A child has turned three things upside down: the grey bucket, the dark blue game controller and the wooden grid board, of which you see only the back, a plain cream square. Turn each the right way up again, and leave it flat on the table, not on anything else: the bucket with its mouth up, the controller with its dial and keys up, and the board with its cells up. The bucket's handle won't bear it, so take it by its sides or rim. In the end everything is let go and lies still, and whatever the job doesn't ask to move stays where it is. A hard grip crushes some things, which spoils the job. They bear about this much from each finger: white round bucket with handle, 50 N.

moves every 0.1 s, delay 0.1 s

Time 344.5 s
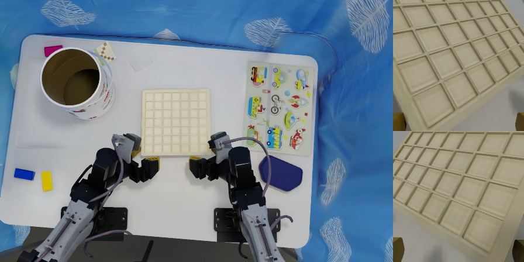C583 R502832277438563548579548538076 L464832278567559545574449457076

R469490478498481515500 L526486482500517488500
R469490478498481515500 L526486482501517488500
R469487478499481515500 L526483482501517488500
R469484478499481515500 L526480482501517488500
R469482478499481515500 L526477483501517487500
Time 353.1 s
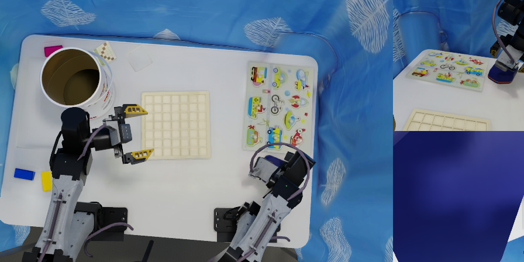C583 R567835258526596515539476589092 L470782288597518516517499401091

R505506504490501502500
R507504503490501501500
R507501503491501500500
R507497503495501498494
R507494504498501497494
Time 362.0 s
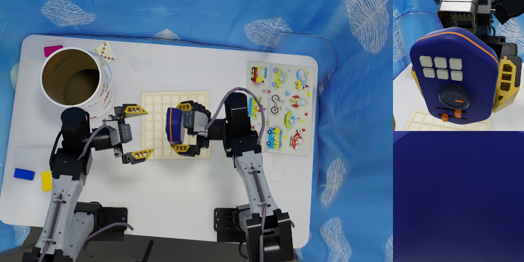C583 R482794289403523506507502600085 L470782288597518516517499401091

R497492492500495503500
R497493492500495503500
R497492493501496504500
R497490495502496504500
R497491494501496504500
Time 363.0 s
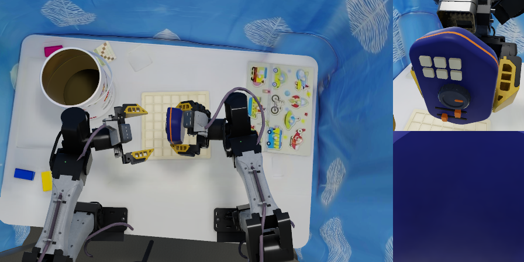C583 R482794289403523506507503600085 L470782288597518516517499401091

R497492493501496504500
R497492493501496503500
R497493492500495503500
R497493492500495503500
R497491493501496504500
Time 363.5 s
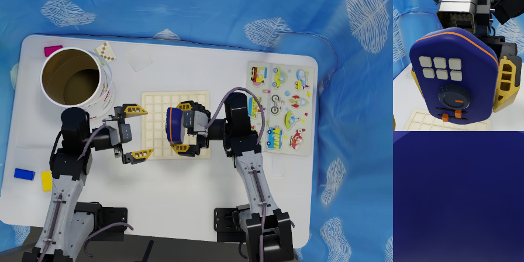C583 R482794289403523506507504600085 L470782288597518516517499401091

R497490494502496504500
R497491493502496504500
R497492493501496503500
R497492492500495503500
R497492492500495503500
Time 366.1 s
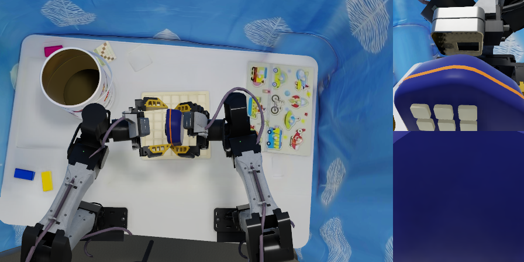C583 R482794288402521504505504600085 L483782291599513507507499400091

R499494497502498502500 L510506511499505502500
R499493497502498502500 L510505511502505502500
R499493496502498502500 L509504509503505502500
R498493496502497502500 L509503507504504502500
R498493496502497502500 L509503506505504501500
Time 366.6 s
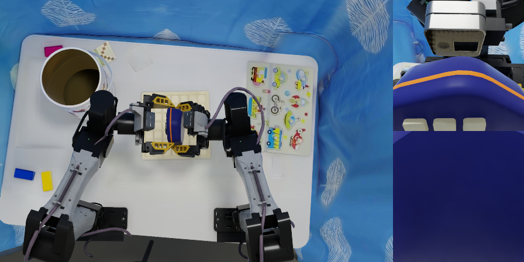C583 R482794288402522504505504600085 L486783292599514495495495400092

R498493496502497502500 L507503506504502501494
R498493497503497502500 L505504507503500501494
R498493497503498502500 L503504508503498502489
R498493497503498502500 L503504510502497502489
R498493497502497502500 L503504510502497502489
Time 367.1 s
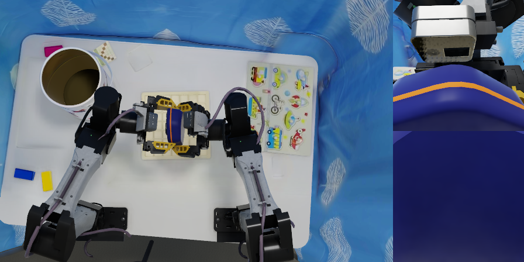C583 R482794288402521504505504600085 L487783290599513490491497400085

R498494496502497502500 L503505510502497502494
R498493497502497502500 L503505510502497502494
R498493496502497502500 L503505510502497502494
R498493496502497502500 L503505510502497502504
R498493496502497502500 L503505510502497502500
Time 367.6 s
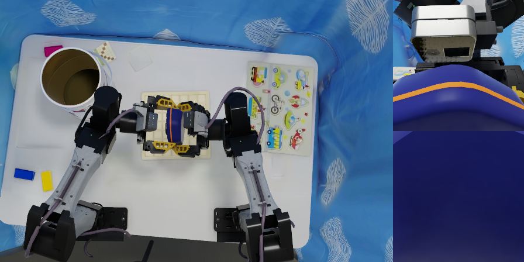C583 R482794288403522505506505600085 L487783291599513490490497401085

R497493496502497502500 L502504509502496502500
R497493496503497503500 L502504509502496502500
R497493496503497503500 L502504509502496502500
R497493495502497503500 L502504509502496502500
R497494494501497502500 L502505509501496502500
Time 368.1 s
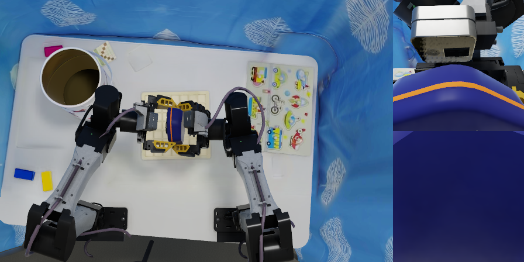C583 R482794289402522505506503600085 L487782291599513490490498401085

R497494494501497502500 L502505509501496502500
R497494494501497502514 L502505509501496502500
R497494494501497502509 L502505509501496502500
R497494494501497502506 L502505508500496502500
R498494495501497502500 L501504506500497502500
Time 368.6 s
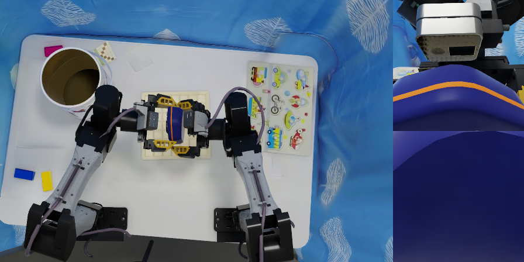C583 R482794289403522505506503600093 L488783292599514491491499400085

R498494494501497502500 L501504505
R498494495501497503500 L501503505
R505493495502497503500 L501503505
R512494494501497503500 L500503505
R525493494503497503500 L500503505
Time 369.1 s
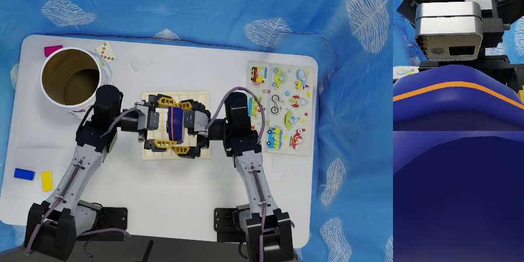C583 R484794288403523504506507600093 L489783291598514490490497401085

R536492497506497503500 L498501507501497501500
R529494502512497504500 L495502512502494501500
R527497508522503498500 L489510513500489508500
R530498508523509490500 L484518509497486514500
R535497505516515485500 L481521504498485517500
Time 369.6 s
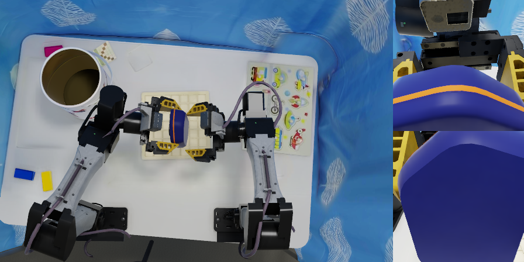C583 R495791287402521506507506600094 L487789291597522493496486401085

R537502502510517481500 L481512498503488516500
R538510502504519479500 L480508496503490516500
R539515502500520479500 L478510496501491517500
R539517501498522479500 L478511497501491517500
R540517501498522480500 L477511497500491517500
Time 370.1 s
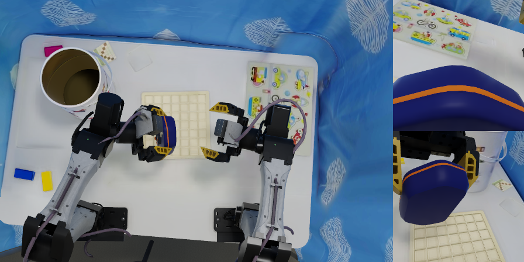C583 R507786288412536531528485595094 L479799287587549503516478404085

R540517500497523480500 L476510497499491517500
R541518501496523481500 L476509497498491518500
R540518500496523482500 L475509497498491518500
R539518500496522484500 L475509497498491518500
R529518500495516488500 L475509496497490518500
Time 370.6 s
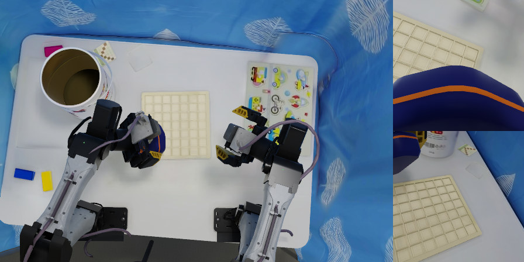C583 R518786288430549552544473586094 L470807284571570506532476408085

R520517501494511492500 L475509496496490518500
R514516502494508495500 L474509495495489518500
R512515501494507497500 L473509495494489518500
R511514501495506497500 L473510494494489519500
R510513501495505497500 L474512494494489519500
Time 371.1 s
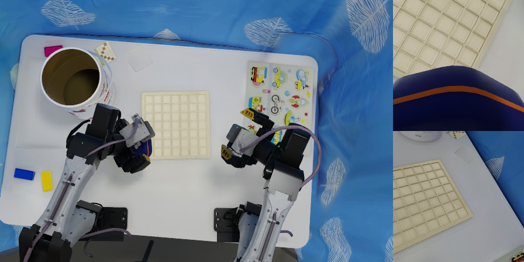C583 R522787288437553556549471582094 L458813281548588505549478416085

R510513501495505497500 L474515494493489520500
R510513501495505497500 L473517493491489520500
R510513501495505497500 L472519492491488521500
R510513501495505498500 L472520492492489521500
R510513501496505498500 L472524492492489521500
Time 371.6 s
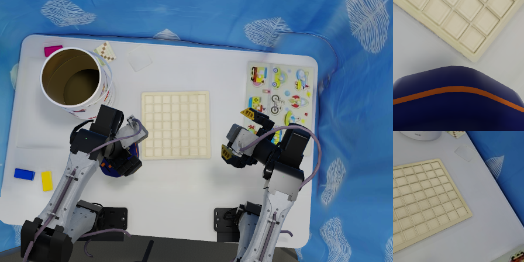C583 R522787288437554556549471582094 L446820278519598498565486425085

R510513501496505498500 L470528489491488522500
R510513501495505498500 L470532485490488521500
R509512501495505498500 L472533482490489519500
R509512501496505498500 L476530483492491516500
R509512501496505498500 L482523486494493512500
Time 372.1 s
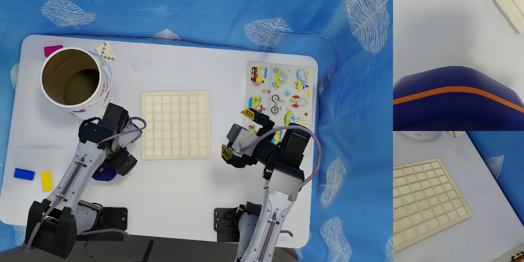C583 R522787288437554556549471582094 L437830276496599489575496434085

R509512501496505498500 L488520487495495508500
R509512501496505498500 L492519488496497505500
R509513501495505498500 L494519488496498503500
R508511500496504498500 L495515487496498502500
R506507500497503498500 L495514487496498502500
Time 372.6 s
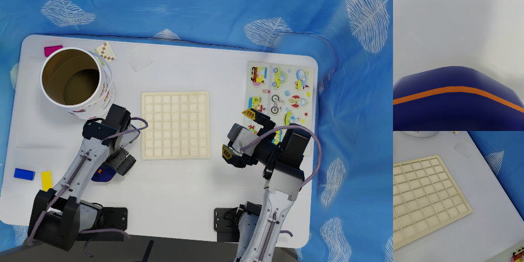C583 R523789288438555557550472582094 L435835276492599488577499436085

R505506500498502499500 L496514487496498502500
R504506500498502499500 L495515487496498502500
R504506500 L495513486496498502500
R503505500 L495512486496498502500
R503505500 L496513487496498502500
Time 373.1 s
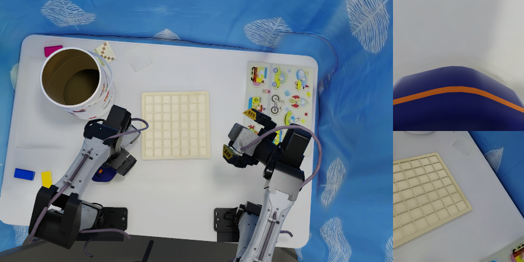C583 R523789288439555557551472581094 L435837276491599489577499437085

R503505500 L496511487496499502500
R503505500 L496511486495499501500
R503505500 L496510486495499501500
R503505500 L496510486495499501500
R503504501 L496509486496499501500
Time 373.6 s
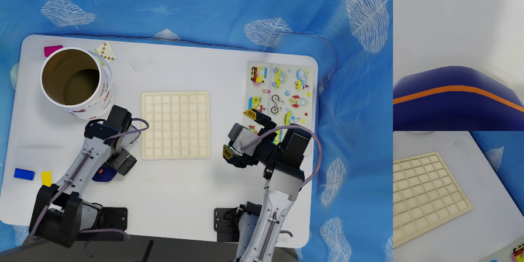C583 R524790288440556557551473581094 L435838276491599489577500437085

R503502501 L495509486496498501500
R502501501 L495509486496498501500
L496509486496499501500
L496509486495499501500
L495509486495499501500
L495509486495498501500
L496509486496499501500
L496509486496499501500
L496509486495499501500
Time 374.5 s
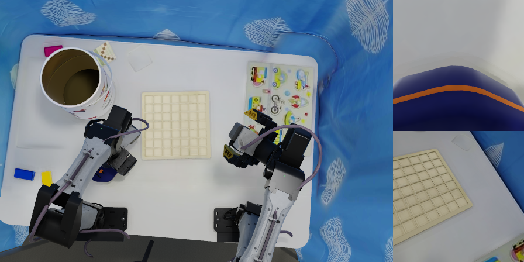C583 R524791288441557557552473581094 L435838276491599489577500437085

L495509486495498501500
L496509486495498501500
L496509486496499501500
L496509486496499501500
L495508486495499501500
L495508486495498501500
L496508486495499501500
L496508486496499501500
L496508486496499501500
L496508486495498501500
L495508486495498501500
L496511486496498501500
L496513486496499501500
L495512486495499501514
L495511485495499502509
L495509485495499502506
L495509486495499501500
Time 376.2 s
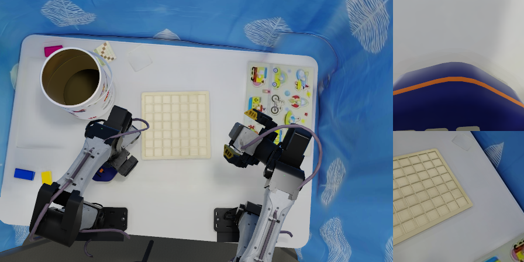C583 R524791288441557557552473581094 L435839276491599489578500437093

L496508486495499501500
L496508486496499501500
L496499486496499501500
L496489486496499501500
L497475488497499501500
L500462497
L502455502503499498500
L502454502503499498500
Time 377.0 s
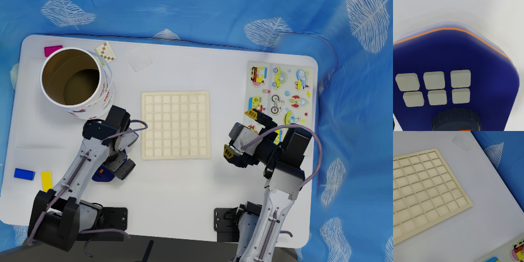C583 R524791288441557557552473581094 L434829272489598483578498437093

L501462500
L501469500
L500482498
L500491498
L500497497
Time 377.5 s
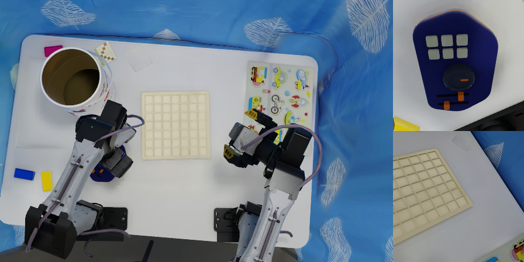C583 R524791288441557557552473581094 L434818274490598486578499437093

L499498496
L499498496
L499498496
L499498496
L499498496
L500498496
L500499497
L500500498
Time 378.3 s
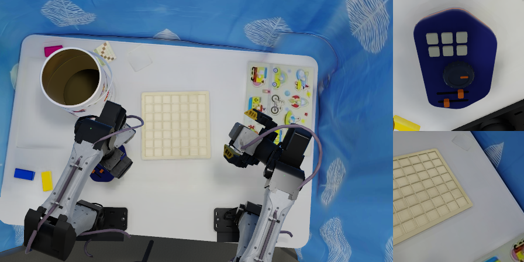C583 R524791288441557557552473581094 L434817273490599486578499437093

L500501498
L501501498
L501501498
L500501498
L500501498
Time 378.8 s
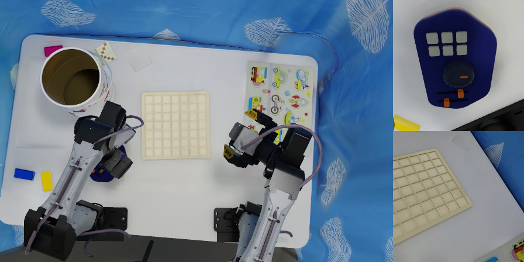C583 R524791288441557557552473581094 L434817273490599486578499437093

L500501498
L501501498
L501501498
L500501498
L500501498
